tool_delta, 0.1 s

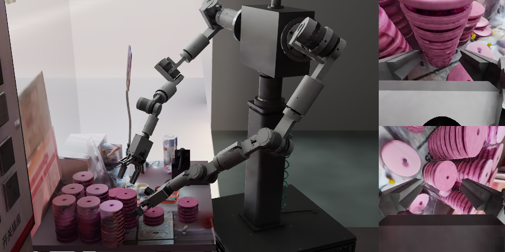R -276 883 1727, -39 79 -48, -50 -61 -61, 74. L -214 944 1584, -69 66 30, 38 -3 93, 74. Camera 1020, 0 34 94, 100 0 0

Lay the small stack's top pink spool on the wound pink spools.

R500500500500500500499 L494498487500500500499
